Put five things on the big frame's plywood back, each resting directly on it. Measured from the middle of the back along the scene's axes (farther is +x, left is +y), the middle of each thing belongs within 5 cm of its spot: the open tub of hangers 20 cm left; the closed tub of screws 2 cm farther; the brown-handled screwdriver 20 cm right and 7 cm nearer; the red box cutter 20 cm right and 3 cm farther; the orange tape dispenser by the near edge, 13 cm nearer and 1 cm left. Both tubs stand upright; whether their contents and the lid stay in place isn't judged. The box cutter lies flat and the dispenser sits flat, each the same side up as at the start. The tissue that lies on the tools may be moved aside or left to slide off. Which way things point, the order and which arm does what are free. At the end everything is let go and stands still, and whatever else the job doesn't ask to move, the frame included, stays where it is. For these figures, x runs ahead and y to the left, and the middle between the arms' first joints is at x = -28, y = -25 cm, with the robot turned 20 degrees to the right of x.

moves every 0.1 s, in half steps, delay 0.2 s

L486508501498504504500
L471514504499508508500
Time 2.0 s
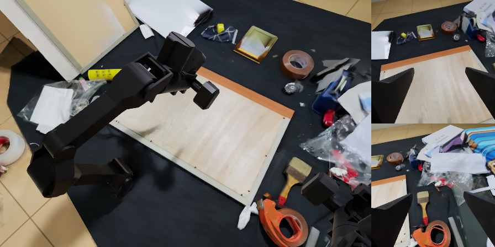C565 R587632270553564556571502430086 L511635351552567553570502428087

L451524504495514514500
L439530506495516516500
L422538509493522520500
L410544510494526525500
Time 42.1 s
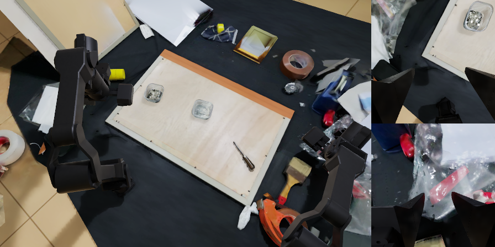C565 R618691317541585533556505417048 L438663346498599511600502497086

R484488495502572506505
R492492496501544504500
R498490501503516500500
R506494501
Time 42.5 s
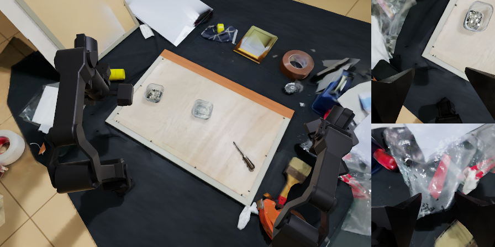C565 R615690317549586511513505401056 L438663346498599511600502497086

R501494502
R500490503
R502490503
R501492502
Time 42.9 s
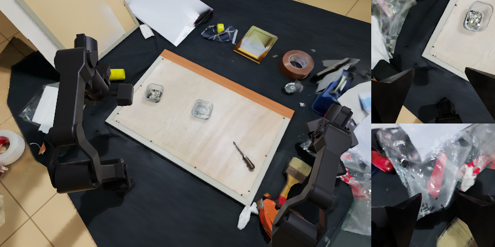C565 R616690317549586511515505401056 L438663346498599511600502497086

hold
hold
hold
hold
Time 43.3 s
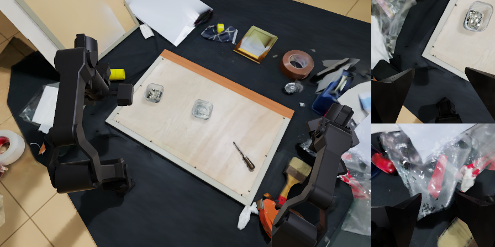C565 R616689317549586512515505401056 L438663346498599511600502497086

R507510502502502499500
R512520503503506498500
R518526504505508496500
R521530504505510496500
R518526504503506498500
R517522502502504499500
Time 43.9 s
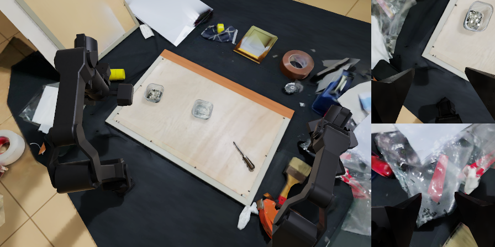C565 R619694318552585512510508401056 L438663346498599511600502497086

R514518502
R511516504
R508512504
R508512501
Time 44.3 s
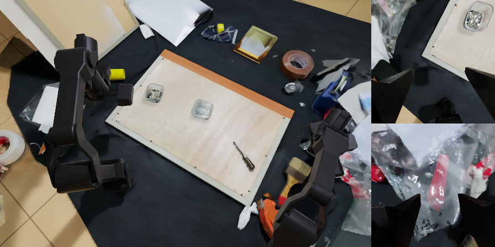C565 R622698319553584511507509401056 L438663346498599511600502497086

R508510501
R506508501
R503502500
hold
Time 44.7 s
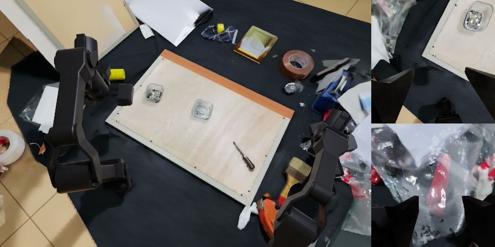C565 R623700319553584511508509401056 L438663346498599511600502497086

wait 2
R501500502500500500495
R500500503500500500495
R500500500500500500492
R500502500500500500492
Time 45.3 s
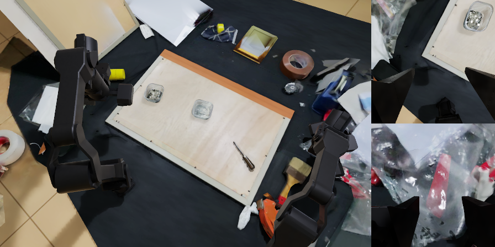C565 R624700319553584512508509401049 L438663346498599511600502497086

R499502498500500500492
R500498500500500500492
R500500500500500500492
R501498502502500499492
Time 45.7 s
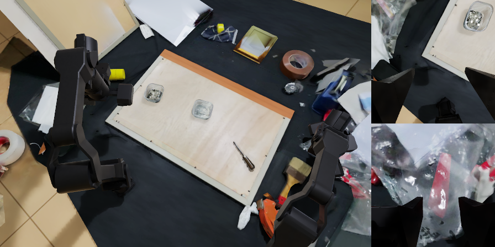C565 R623700319553584511508509401032 L438663346498599511600502497086

R500502500500500500495
R500500500500500500492
R500500500500500500492
R500500500500500500495
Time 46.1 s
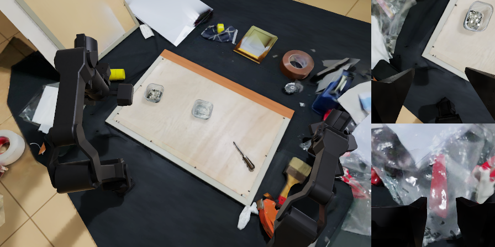C565 R623700319553584512508509401030 L438663346498599511600502497086

R500500500500500500492
R500502500500500500495
R500500500500500500495
R498492497500500500506
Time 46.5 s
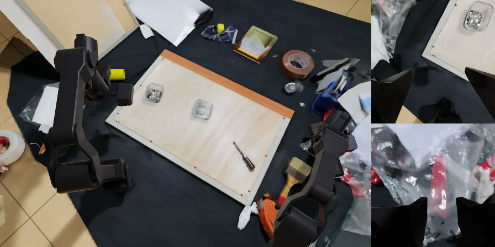C565 R623700319553584512508509401029 L438663346498599511600502497086

R496482495
R493470490
R491456492
R489452488
